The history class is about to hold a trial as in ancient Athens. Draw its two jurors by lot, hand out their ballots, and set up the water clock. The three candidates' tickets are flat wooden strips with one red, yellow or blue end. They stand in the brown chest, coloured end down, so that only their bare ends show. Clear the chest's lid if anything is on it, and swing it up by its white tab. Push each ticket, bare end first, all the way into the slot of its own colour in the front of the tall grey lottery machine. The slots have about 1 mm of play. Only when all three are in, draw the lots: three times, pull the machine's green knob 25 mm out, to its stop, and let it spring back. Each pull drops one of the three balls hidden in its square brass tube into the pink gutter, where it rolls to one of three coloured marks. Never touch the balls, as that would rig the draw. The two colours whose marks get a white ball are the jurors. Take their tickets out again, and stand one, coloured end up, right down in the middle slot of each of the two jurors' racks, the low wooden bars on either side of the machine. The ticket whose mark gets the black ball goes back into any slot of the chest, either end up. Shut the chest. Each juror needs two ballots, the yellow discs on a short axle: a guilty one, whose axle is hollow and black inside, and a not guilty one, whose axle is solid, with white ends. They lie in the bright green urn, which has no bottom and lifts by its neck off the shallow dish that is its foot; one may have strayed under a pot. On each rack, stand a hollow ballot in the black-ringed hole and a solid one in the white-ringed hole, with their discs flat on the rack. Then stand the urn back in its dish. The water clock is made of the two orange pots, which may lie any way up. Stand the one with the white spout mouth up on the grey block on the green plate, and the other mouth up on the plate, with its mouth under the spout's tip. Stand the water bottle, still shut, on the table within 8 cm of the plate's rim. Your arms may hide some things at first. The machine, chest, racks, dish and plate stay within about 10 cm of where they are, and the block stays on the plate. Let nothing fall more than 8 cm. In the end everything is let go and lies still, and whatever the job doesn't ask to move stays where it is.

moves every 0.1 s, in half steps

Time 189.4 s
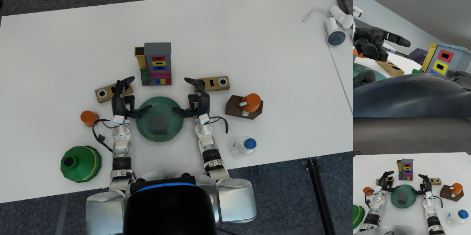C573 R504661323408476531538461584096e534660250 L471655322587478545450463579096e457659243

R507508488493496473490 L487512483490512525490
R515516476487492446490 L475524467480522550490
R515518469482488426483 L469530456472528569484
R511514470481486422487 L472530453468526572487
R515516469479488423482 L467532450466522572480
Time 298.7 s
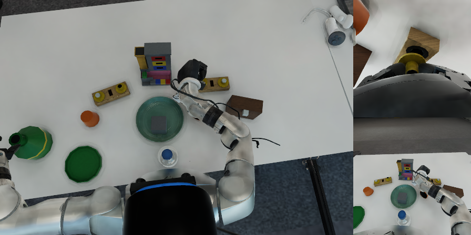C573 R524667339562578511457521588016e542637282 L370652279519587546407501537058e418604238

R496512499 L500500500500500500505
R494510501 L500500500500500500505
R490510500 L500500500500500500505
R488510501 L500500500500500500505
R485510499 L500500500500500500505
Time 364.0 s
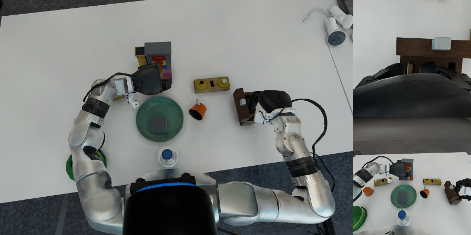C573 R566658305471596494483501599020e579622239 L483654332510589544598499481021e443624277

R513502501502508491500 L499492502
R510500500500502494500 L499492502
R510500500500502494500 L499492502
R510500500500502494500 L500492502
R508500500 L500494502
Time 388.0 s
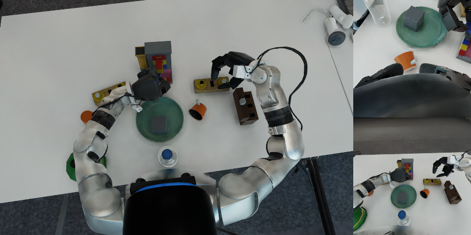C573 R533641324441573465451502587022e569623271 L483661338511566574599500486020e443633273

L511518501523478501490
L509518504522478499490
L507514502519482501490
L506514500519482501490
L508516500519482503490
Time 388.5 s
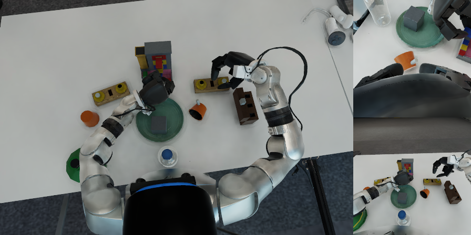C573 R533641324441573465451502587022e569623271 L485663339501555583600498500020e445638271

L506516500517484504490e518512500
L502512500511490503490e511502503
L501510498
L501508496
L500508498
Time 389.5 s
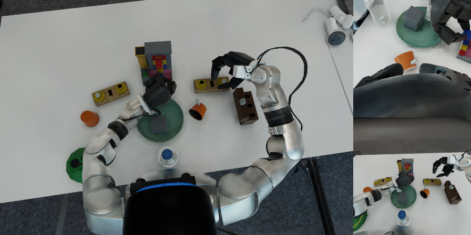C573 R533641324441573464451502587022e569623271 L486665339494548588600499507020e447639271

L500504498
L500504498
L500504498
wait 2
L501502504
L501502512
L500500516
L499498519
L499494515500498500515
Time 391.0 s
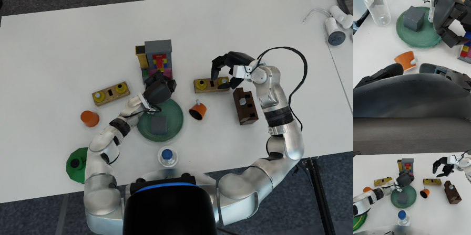C573 R533641324441573464451502587022e569623271 L486666341493549587600501507025e450639272

L503492503503500497506
L504496493501508498505
L508500484501516498505
L512506474500522500505
L515514469498522500505
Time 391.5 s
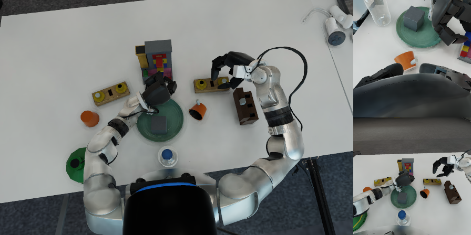C573 R533641324441573464451502587023e569623271 L487665339501547588600499499025e449639272

L511514477498516500505
L507510486498510500481
L504510493499504502481e499494504
L500510494497502503487
L497508497498500500495
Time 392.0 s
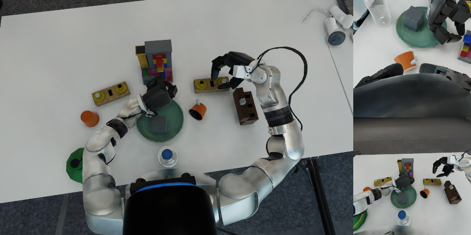C573 R533641324441573464451502587023e569623271 L488666337506548588600499493010e448638272

L498506499
hold
hold
hold
L499500504
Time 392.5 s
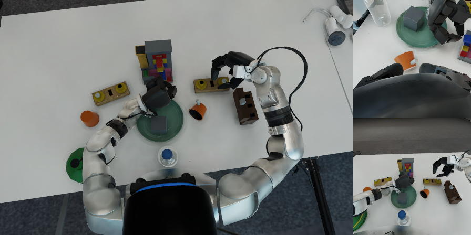C573 R533641324441573464451502587023e569623271 L488666337506548587600499493009e448638272

L499498513
L500498510
L499498513
L498496517
L498496515
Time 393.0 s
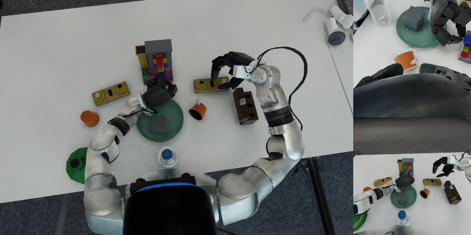C573 R533641324441573464451502587023e569623271 L488667338508548587600499492009e450638273

L494494518
L493492520
L492492518
L491492513
L492492508
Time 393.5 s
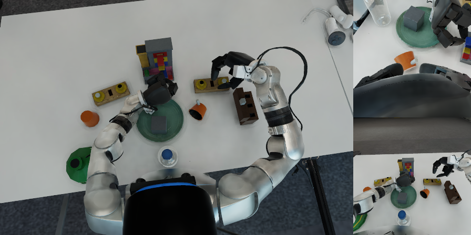C573 R533641324441573464451502587023e569623271 L489667340509549587600498491009e453638274

L492492510
L490492511
L490492509
L493494506
hold
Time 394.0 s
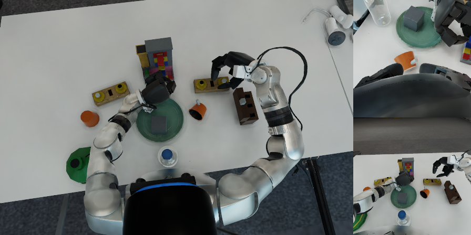C573 R533641324441573464451502587023e569623271 L487666342506548587600499494009e453638274

L504498499
L504500499
L504502499
hold
hold
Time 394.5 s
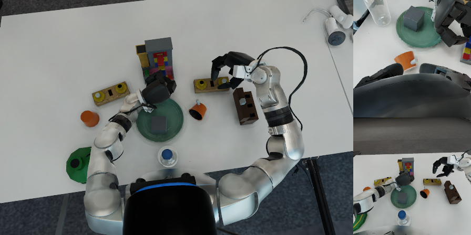C573 R533641324441573464451502587023e569623271 L487666342506548588600499493009e454638274

hold
hold
L505500503
L508500508
L504500509
L503500512
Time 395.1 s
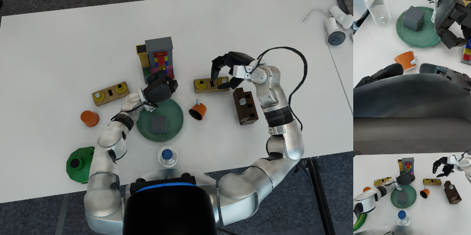C573 R533641324441573464451502587023e569623271 L489666343507548587600499492009e457637275

L503500514
L501500512
L496500507
L495498503
L495498503
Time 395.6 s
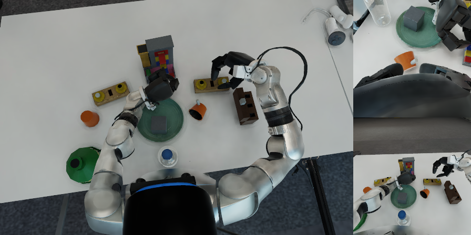C573 R533641324441573464451502587023e569623271 L490666344507548587600498493009e462637276

hold
hold
hold
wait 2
R478496518514502497496
R453494536525504494500
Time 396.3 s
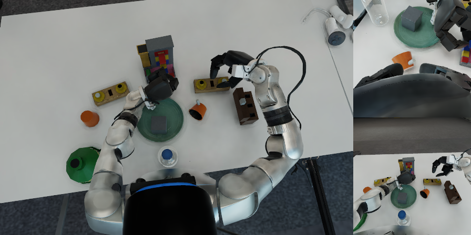C573 R531640326441574468451499587023e568623272 L489666344506548587600499493009e461637276

R459496533523504494500
R459498535525506492500
R452496541531508492500
R459496533525506494500
R461496534527506491500
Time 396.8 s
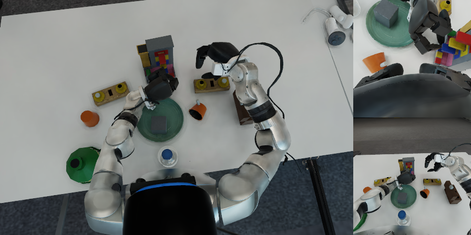C573 R520639334443581486454483587023e562625277 L489666344506548587600499493009e461637276

R453494543531508490500
R461496532525506492500
R464498536527508491494
R455494544531508492494
R462494536525506494500
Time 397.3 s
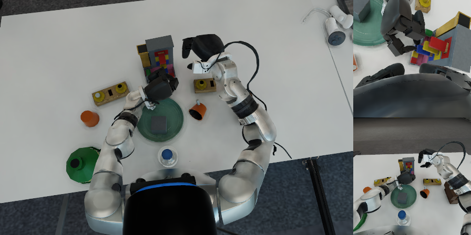C573 R510637341446584503456469584020e556626282 L489666344506548587600499493009e461637276

R464496538527508491495
R455494544533508490500
R461494534527506491500
R464496538527508491495
R457494542531506490506
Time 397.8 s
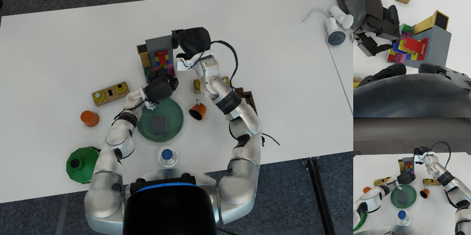C573 R500636350450583524459453578016e546627286 L489666344506548587600499493009e461637276

R459494535527504491500
R469496532524506490505
R468496529525504492500
R466496527523504492500
R475496525520504491500
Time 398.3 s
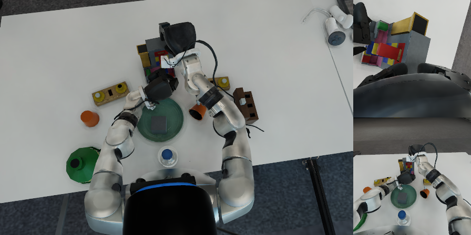C573 R492635357454580540461442571012e535626288 L489666344506548587600499493009e461637276

R483496516513502493500
R486502512511500493500
R485508508511498493500
R481510507511498493500
R485508506511498493500
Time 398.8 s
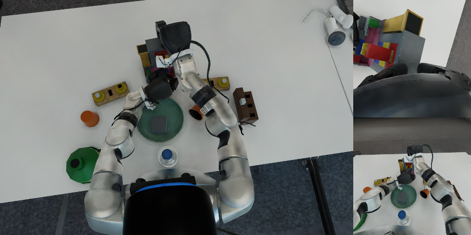C573 R490636360456578545461439568012e530625288 L489666344506548587600499493009e461637276

R485506508509500496500
R483506506511498495500
R485506506509498494500
R492502502507498494500
R494498500505498495500
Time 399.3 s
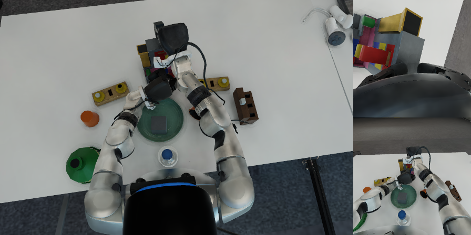C573 R489638361457577548462436567012e526625288 L489666344506548587600499493009e461637276

R491496498505496495500
R491496496505496495500
R491496496505496495500
R491496496
R496498499
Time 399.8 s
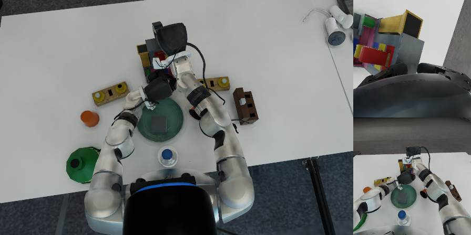C573 R488638361458577549459436565012e526625288 L489666344506548587600499493008e461637276

R496498499
hold
hold
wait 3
R500504502
hold
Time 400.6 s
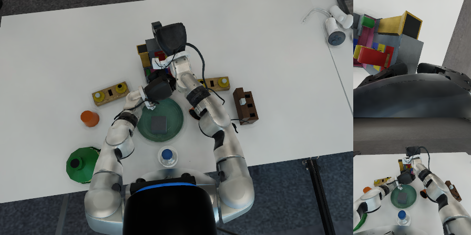C573 R488638361458576549459436565012e526625288 L489666344506548587600499493008e461637276

hold
hold
hold
R500502498
R500506500
R500508498
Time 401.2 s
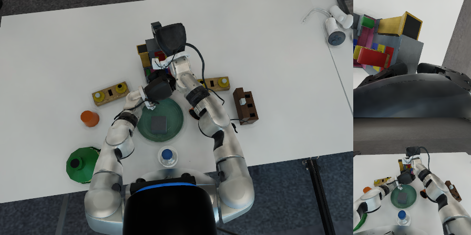C573 R487638361458576549459436564012e526625288 L489666344506548587600499493008e461637276

R504514501
R504514499
R504514501
R502516500
R504518499
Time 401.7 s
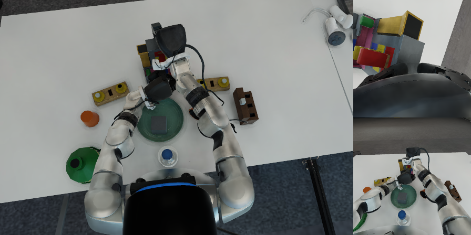C573 R487639361457575551459434563011e525625288 L489666344506548587600499493008e461637276

R504520499e507498502
R504520499e509496502
R504522499494502500500
R506524499494502500500
R506526499491502498500e508506500
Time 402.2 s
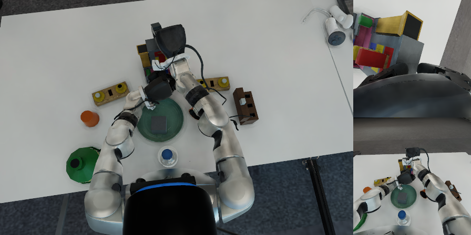C573 R487639361457574552459433562011e525624288 L489666344506548587600499493008e461637276

R505526497491502498500
R505526497491502498500e510508500
R505526497491502498500
R505528497491502498500e512508499
R505528497491502498500 L505500495500490500500
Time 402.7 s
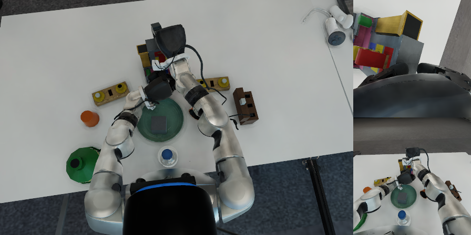C573 R487639361457574552459433562010e524623288 L489666344505548587600499495008e461637276

R505528497491502498500 L510502491500480500500
R505528497491500498500 L518502491500476500500
R505528497491500498500 L528502495500476500500
R505526497491500498500 L510502506500482500500
R505526497491502498500 L502502510500492500500
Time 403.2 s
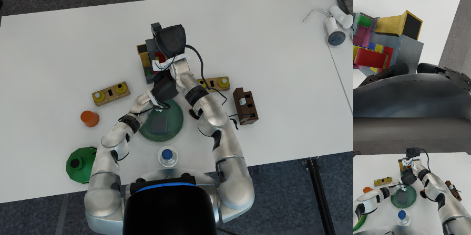C573 R487639362457573553459432561010e524623288 L492666344491549587600500510008e458638275

R505526495489502499500 L494504510
R507528496489502497500 L493500512
R505526495491502496500 L493498514
R505528497491502498500 L495498514
R505526497491502498500 L490498511
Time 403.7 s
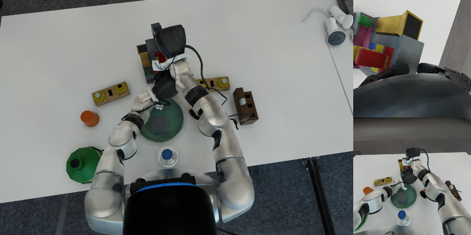C573 R487639362457573553459432561009e524623288 L492667346493549587600500509008e463638276

R505524497491502498500 L487496507
R503524495491500498500 L491494506
R505524497491502498500 L491496506
R505524497491502498500 L491496506
R505524497491502498500 L493494504
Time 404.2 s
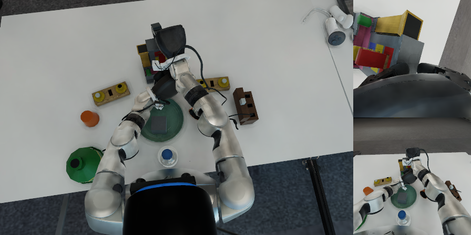C573 R487639362457573553459432561009e524623288 L492667346493549587600500509008e465638276

R505524497491502498500 L493494504
R505524497491500498500 L493494504
R505524497491500498500 L493496504
R503524495491500498500 L493496504
R505524497491502498500 L493496504
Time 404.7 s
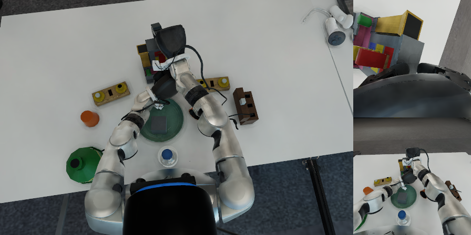C573 R487639362457573553459432561009e524623288 L492667346492550587600499509007e463638276

R505524497491502498500 L493496504
R505508497491502498500 L496496493
R505490497491502498500 L499496480
R503476497491502498500 L503496481
R500462500 L513498486
R498466500 L514488490504504501500
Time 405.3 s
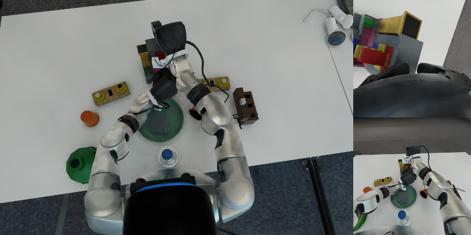C573 R487637361459577548458437565009e526622289 L490665345490549587599500512007e457638275

R500480500 L510474491509502502500
R511474493494494483517 L512460491511504501500
R521460486485486465517 L515454492513504501500
R524462480482482451532 L513468493508504500500
R514480474479478448528 L513484495504504499500
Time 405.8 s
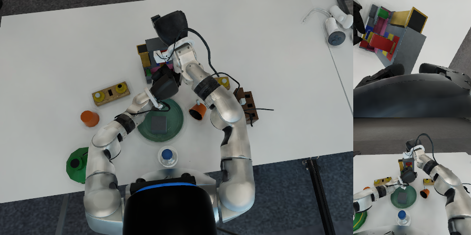C573 R491631359470587540445450567020e531616290 L491659344489543590599501512007e452636275

R518498473477478448540 L509494496
R525502477477480448533 L506496499
R530512478477482448540 L506496499
R530518480477484448534 L504498499
R524540482481486457535 L504498499
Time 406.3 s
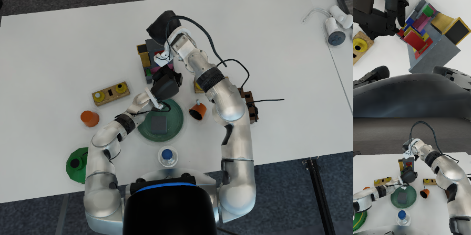C573 R494633353503598520421490560061e530608290 L492659344489543590599501511007e452636275

R521556486486490466527 L504498499
R517538496494496483519
R511516501499500494512
R509502502500502500509
R507502502498502500508
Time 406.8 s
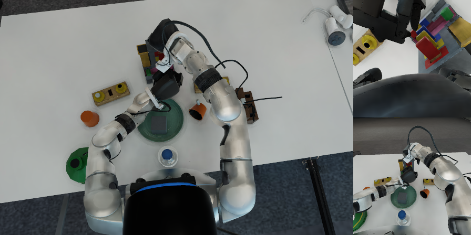C573 R496639351516597516417505555081e529609290 L492658344490542590599500511007e452636275

R507502502498502500507
R505502503498502500506
R504502501500502500505
R504502501500502500505
R502502500500502500505
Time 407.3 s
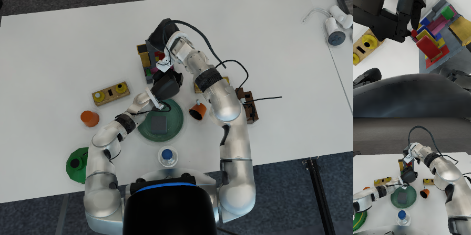C573 R496639351516597515417505555083e529609290 L492658344490542590599500511007e452636275

R505500503498504500505
R504500501498502500505
R502502500500500500505
R500502498500500500505
R502500500500500500505
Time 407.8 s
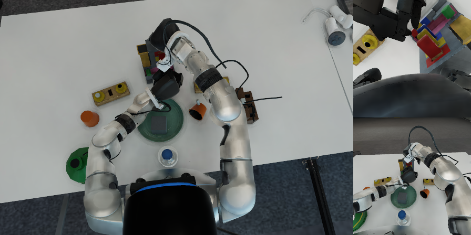C573 R497639351516598515417505556083e529609290 L492658343490542590599500511007e452636275

R502500500500500500505
R500500500500500500505
R500500500500500500505
R500502500
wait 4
R500504500
R500506500
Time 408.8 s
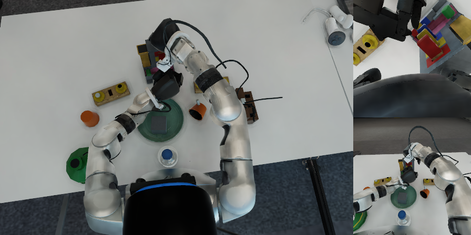C573 R497639351516598515418505556083e529609290 L492658343490543590599500511007e452636275

R500506500
R500508498
R500508498
R500508498
R502508500
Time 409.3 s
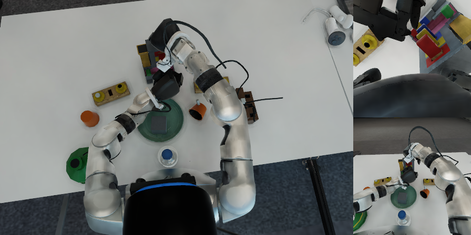C573 R497639351516598516418504557083e529609290 L492658343490543590599500511007e453636275

R500508500
R500510500
R500510498
R500510498
R499510496
R500510498 L497500505
R499510496 L497498511
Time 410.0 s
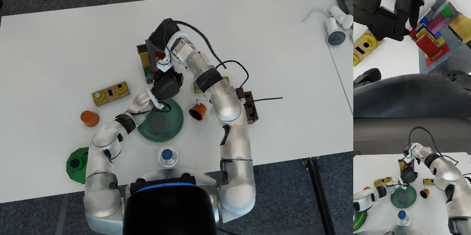C573 R497639352515598516418504557083e529609290 L492658343491542590599500510007e453636275

R500512498 L493498514
R499510496 L492496518
R501510498 L493494520
R499510496 L492494518
R501510498 L491494513
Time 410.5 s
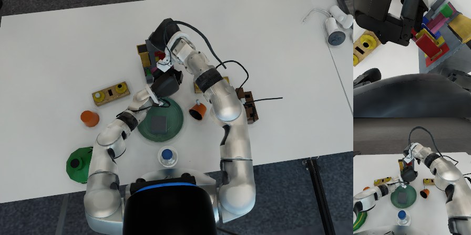C573 R497639352515598516418503557083e529609290 L492659346491543590600501509007e456636276

R499512496 L492494508
R499512496 L494492508
R500512498 L494492508
R501512498 L493492506
R499512496 L493492506
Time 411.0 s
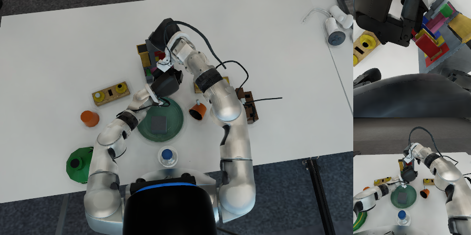C573 R497639352515598517418503557083e529609290 L492659346492543590600500509007e456636276

R499512494 L493494506
R501512496 L493496504
R501512496 L495498503
R501512498 L495498503
R501514498 L493498504
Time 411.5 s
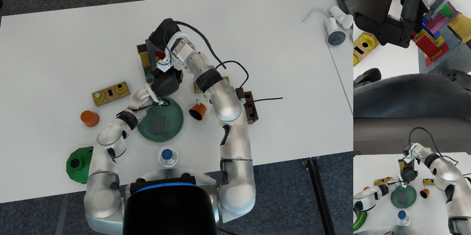C573 R497639352515597517418503557083e529609290 L492658346492543590600500509007e456635276

R499514496 L490498486
R499514494 L486500470
R499514494 L472502470500498500500
R499514494495498497500 L471508474498502499500
R501514496 L467516475491506498505
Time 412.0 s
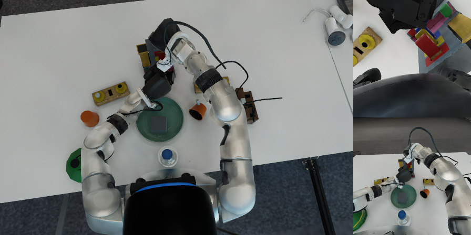C573 R497640352514597517418502557083e529609290 L484657344486543589599500515007e448635274

R499514494 L458520480489504499505
R499512494 L452526479484500496511
R499512494 L452530481484498494511
R499512494 L467526483486498493509
R499512494 L484532485482496492519
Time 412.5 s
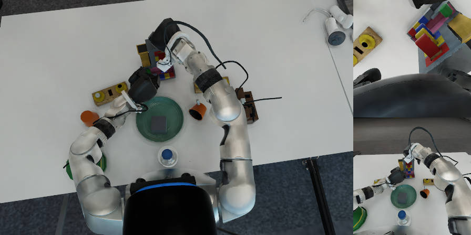C573 R497640352515598517418502557084e529609290 L471661341483549585598501519011e440634270

R499512494 L492538485477494491518
R499512494 L495536487478494493515
R499512494 L508526492484498496514
R499512494 L521518495491500496512
R499512494 L526516496493500498510
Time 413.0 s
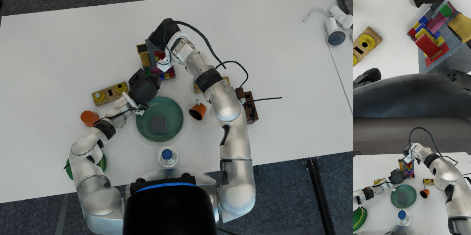C573 R497640352515598517418502557084e529609290 L471666340481559578597500524025e440635270

R499512494 L524512496495500497508
R499512494 L522510497496502499506
R499510494 L524508498496502499506
R499510494 L524508498496502499505
R499510494 L521510495496504499505
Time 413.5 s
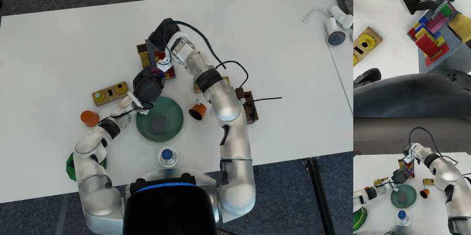C573 R497640352515598517418502557084e529609290 L474667341480561577597500526027e442636271

R499510494 L513508495498504499505
R499510494 L511506495498504499505
R499512494 L511506495498504499505
R499512494 L511506495498504499505
R499512494 L511506495498504500505
R499512494 L509504496498504500505
